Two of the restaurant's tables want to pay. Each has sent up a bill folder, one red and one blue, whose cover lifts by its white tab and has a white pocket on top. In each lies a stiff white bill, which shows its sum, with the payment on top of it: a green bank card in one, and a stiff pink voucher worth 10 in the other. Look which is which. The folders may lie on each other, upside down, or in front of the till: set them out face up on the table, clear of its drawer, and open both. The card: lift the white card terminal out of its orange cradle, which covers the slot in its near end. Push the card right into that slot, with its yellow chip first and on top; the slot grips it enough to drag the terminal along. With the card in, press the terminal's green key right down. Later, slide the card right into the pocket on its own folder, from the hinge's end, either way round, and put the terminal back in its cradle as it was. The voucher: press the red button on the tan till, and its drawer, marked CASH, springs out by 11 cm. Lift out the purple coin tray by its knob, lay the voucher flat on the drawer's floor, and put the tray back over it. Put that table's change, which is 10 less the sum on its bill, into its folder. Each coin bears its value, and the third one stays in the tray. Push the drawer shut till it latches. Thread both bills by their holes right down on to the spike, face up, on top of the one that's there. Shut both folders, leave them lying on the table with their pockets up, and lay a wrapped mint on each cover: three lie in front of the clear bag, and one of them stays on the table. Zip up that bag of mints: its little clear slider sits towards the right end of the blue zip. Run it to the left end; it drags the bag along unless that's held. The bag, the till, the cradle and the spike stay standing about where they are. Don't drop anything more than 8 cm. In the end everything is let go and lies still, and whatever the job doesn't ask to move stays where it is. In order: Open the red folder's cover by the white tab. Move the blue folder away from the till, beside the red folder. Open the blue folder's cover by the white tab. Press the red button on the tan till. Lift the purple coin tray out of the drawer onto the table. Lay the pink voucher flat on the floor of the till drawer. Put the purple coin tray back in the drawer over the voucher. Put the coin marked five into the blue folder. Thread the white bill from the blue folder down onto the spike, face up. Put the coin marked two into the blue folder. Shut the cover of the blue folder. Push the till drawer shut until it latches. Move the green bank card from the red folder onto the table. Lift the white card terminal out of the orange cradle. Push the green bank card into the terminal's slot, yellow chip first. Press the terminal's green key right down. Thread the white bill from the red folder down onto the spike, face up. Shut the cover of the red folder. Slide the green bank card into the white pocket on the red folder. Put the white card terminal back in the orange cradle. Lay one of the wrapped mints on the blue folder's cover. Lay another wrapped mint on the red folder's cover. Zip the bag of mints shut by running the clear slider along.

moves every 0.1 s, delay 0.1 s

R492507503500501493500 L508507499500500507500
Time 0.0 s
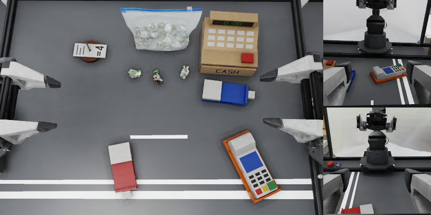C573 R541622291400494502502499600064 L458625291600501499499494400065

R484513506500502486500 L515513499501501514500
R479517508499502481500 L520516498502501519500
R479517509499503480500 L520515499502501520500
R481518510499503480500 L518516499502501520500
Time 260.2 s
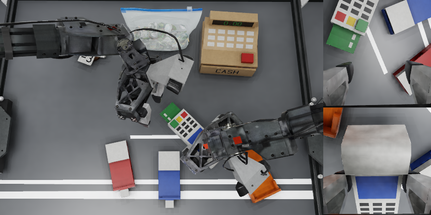C573 R525695287486598514429499430055 L497676300524590462464472411061

L511514524502516485500
L509518522503514484500
L508521520505512483500
L507524516505510485500
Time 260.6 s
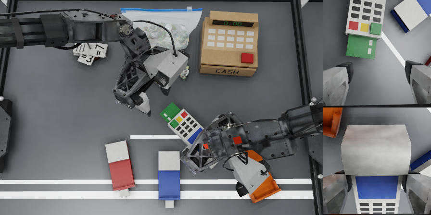C573 R525695287486598514429499430055 L499679306530585457441481422061

L505520514504506489500
L505517508502503493500
L506514504501501495500
L506514502501501497500
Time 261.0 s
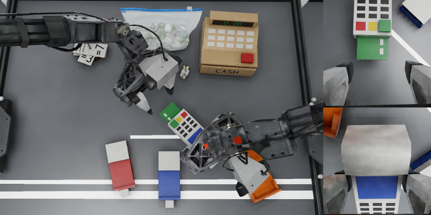C573 R525695287486598514429499430055 L501685308538582457430495429061

L505512501
L505512501502501498500
L505511500502502497500
L505511498501502497500
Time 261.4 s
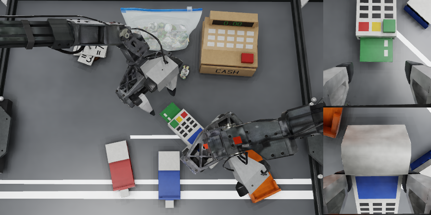C573 R525695287486598514429499430055 L503687308540581457430497429061

L504511498
L503508500
L502506501
L501505501
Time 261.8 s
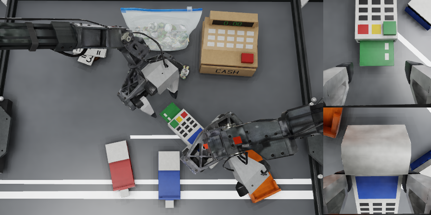C573 R525695287486598514429499430055 L504690307541580457429498430061

L502504502
L501504502
L501505501
L501505501
L501504502
L501504502
L501504501
L501504502
L501505502
L501504502
L507512497
L514518494
L515518492
L514512493
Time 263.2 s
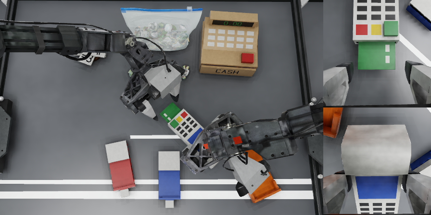C573 R525695287486598514429499430055 L505694306540581457429497430061

L510506498
L507501502
L504498503
L503496503
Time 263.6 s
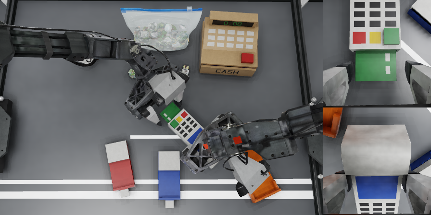C573 R525695287486598514429499430055 L507697304540581456429497430061

L503496503500500499460
L503497503500500499460
L503497503501500499460
L503497503501500498460
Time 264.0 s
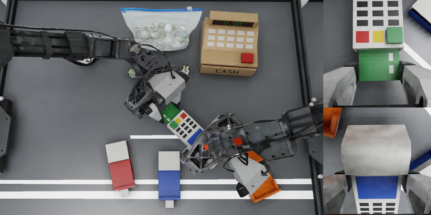C573 R525695286485598514430499429055 L507697304540580456429497430045

L503497503501501498460
L503497502501500499460
L497496509
L493494517501499498490
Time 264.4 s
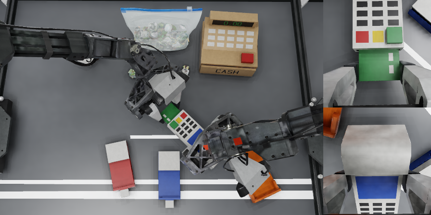C573 R525695286485598514430499429055 L507697304540580456429498430045

L488494521
L484495523
L489495518
L490494516
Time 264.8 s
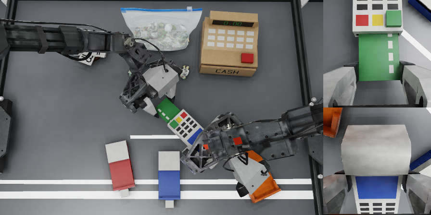C573 R525695286485598514429499429055 L503697308541580456429498430045

L491495514
L491495514
L494494511
L495495510
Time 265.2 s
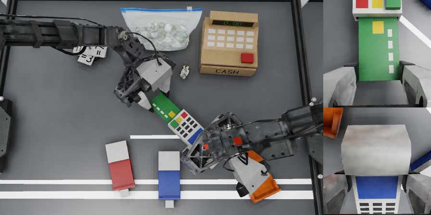C573 R525695286486598514429500429055 L500697311541580456429498430045

L495495510
L494495511
L494495512
L494495512501500499490
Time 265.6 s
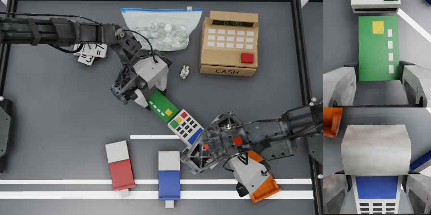C573 R525695286486598514429499429055 L498697313540580456429498430045

L496495509
L498495507
L500495506
L500495506
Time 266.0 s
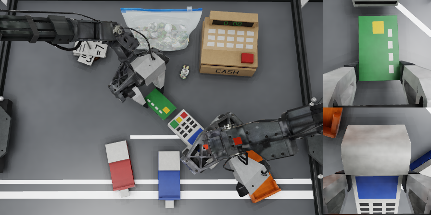C573 R525695286486598514429499429055 L497697314540580456428497430045

L499495506
L500495506
L499495506
L500495506
L500495505
L500495506
L500494506
L500495506
L500495505
R507496493499505500490 L486492508502504498490
R514491486498510500490 L471490512502507498490
R512487487498514501490 L465489502502513499490
R506484488497516502490 L465492489501516500490
R503487493498513502490 L474494484501515500490
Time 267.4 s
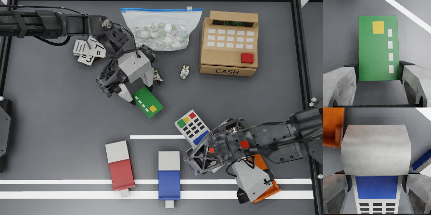C573 R528692284487598514420498441055 L488695314535580452421498439045

R501487497498514502490 L474494481501515500490
R500486498497516501490 L471494478501518500490
R499487497497513502490 L476495481501515500490
R499486497497514502490 L475495480500515500490
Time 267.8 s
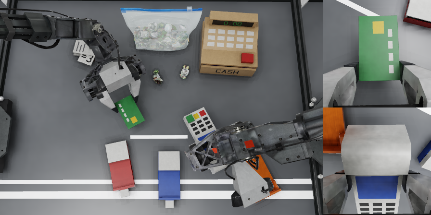C573 R530689284489598514410496457055 L478694308525581447411498455045

R498484498497516502490 L471495478500517500490
R498486498498513502490 L475496481500515500490
R497486498498514502490 L474497480501516500490
R498485498497517502490 L470496478501517500490
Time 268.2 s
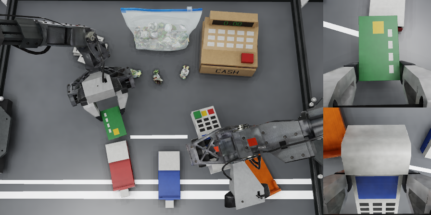C573 R531686283491599513404495471055 L470693301516581443405498469045

R497485498497513503490 L475497481500514500490
R497484498497515503490 L476506483500513501490
R498484499497518502490 L473517483500514502490
R499481499497521503490 L480514487499511502490
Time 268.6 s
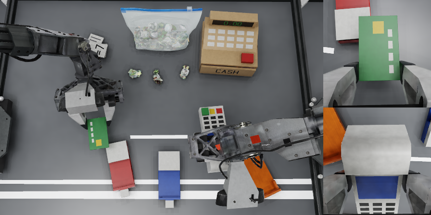C573 R532683283492599512401493489055 L462692295507581442401498486045

R499480498496522503490 L489509493499505502490
R499481498496522503490 L496503499500502501490
R499481498496522502490 L499500500501501500490
R499481498496522503490
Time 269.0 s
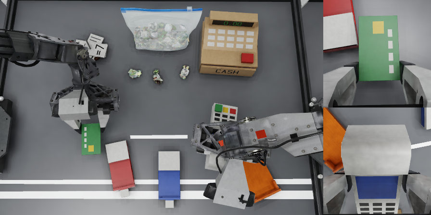C573 R534678283494599510402492520055 L457695292501581441400498494045

R500482498496521502490
R500482498496522503490
R500482498497522503490
R501483498497522502490
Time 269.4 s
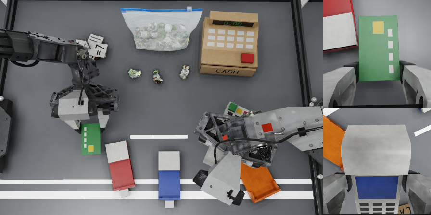C573 R535674282496600508412492546055 L457694292501581442400498495045

R501483498496521502490
R501484497496521502490
R501484497496522502490
R504487498497522502490
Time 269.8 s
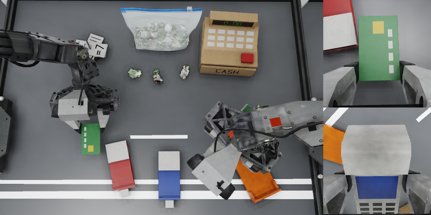C573 R538670282497600506428494569055 L457695292501581442400498495045

R506489498497522501490
R508492498497522500490
R509493498497521500490
R511497497497521499490
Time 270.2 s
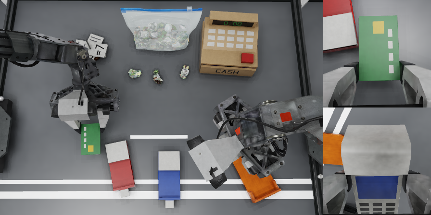C573 R540666281497600503450496586055 L457695292501581442400498495045

R512500495498521499490
R512503495498521499490
R511505496498521499490
R509507497498521499490
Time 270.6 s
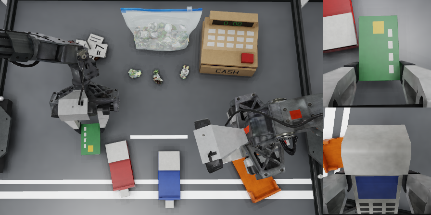C573 R544667281499600502475498597055 L457695292501581442400498495045

R507509498498522498490
R506510498498522498490
R506510498498522498490
R506513498499521497490
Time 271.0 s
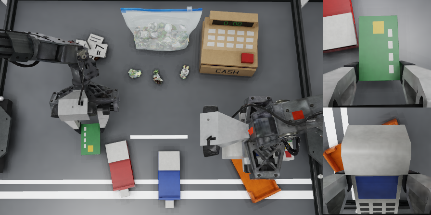C573 R547669280502600500503500600055 L457695292501581442400498495045

R506515498499521497490
R505516499499522497490
R505516499499522497490
R505516499499522497490
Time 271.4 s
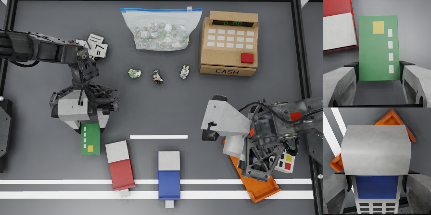C573 R549674279503600498530501595055 L457695292501581442400498495045

R504516499499521497490
R504517499498522497490
R505517499498522497490
R504517499499522497490
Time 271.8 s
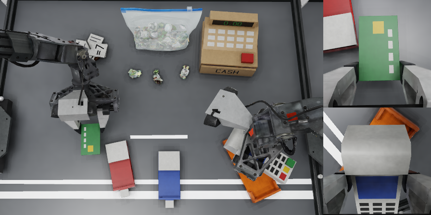C573 R551678279505600495555502583055 L457695292501581442400498495045

R505517499499522496490
R505518499499522496490
R505517500499522496490
R506520499499522496490
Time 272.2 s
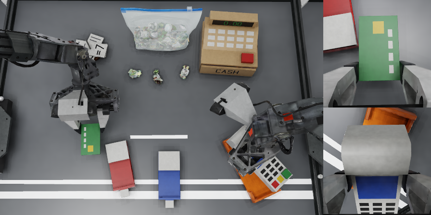C573 R552683278506600492574501568055 L457695292501581442400498495045

R506520499499521497490
R504515500499513498490
R502514500500507498490
R502514500500504498490
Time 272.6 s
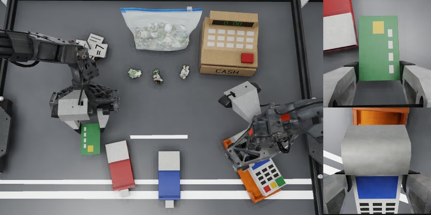C573 R553688278506599489588500547055 L457695292501581442400498495045

R502514499500503498490
R502512499500503499490
R502512499
R502512499500502499490
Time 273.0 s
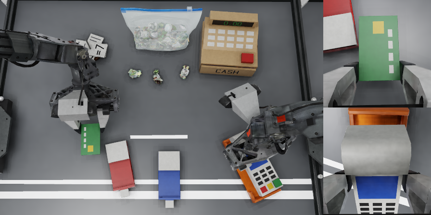C573 R553692278506599489590500544055 L457695292501581442400498495045

R502512499500502499490
R502509499
R502506499
R502504499
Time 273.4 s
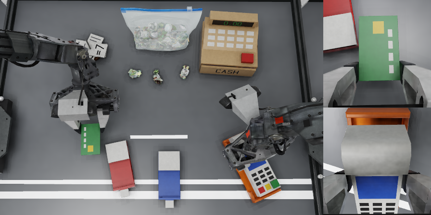C573 R553694278505599489591500542055 L457695292501581442400498495045

R502504499
R502503499
R502503499
R502503499
R503504500
R503504499
R502503499
R502503499
R503504499
R502504499
R501503499
R502503499
R502502499
R501502499503500494490
R501501497505500490490
R499502497507500489490
R498503497507499490490
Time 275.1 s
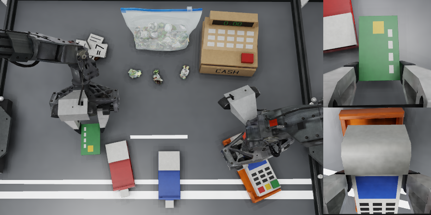C573 R554695278512599492591492540055 L457695292501581442400498495045

R500509499504499493490
R502514501502499496490
R502512498
R504509494500499498490
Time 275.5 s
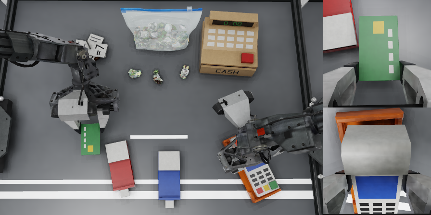C573 R554697278519598496591484539055 L457695292501581442400498495045

R506507494
R506506494
R502506496497499498490
R499507498495500497490
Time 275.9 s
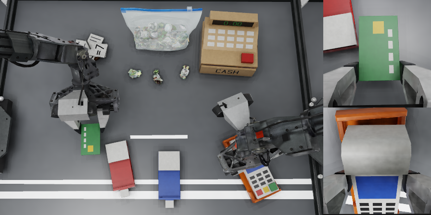C573 R554699277519598495590484540055 L457695292501581442400498495045

R498506500494501497490
R498505500495501498490
R496503498
R495502496499499499490
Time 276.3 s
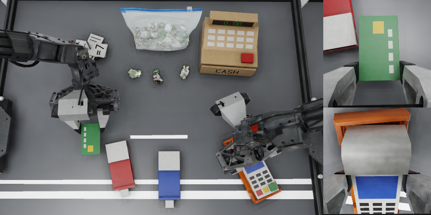C573 R554700277522597490590484540055 L457695292501581442400498495045

R494500496
R495501496
R497503498498499504490
R499505500496500509490
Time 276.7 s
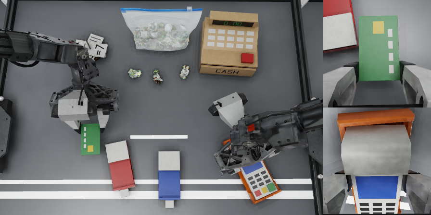C573 R553701276522597489590484541055 L457695292501581442400498495045

R501505500496500510490
R502504501497501509490
R502504501497501507490
R502504500498501504490
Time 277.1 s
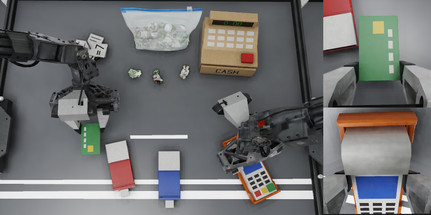C573 R553702276511598484591496542055 L457695292501581442400498495045

R501503500
R501502501
R500502500
R500502500
R500502500
R501502500
R501502500
R500502500
R501502500
R501502500
hold
hold
R501502500
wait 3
R501503500500500500514 L510503511
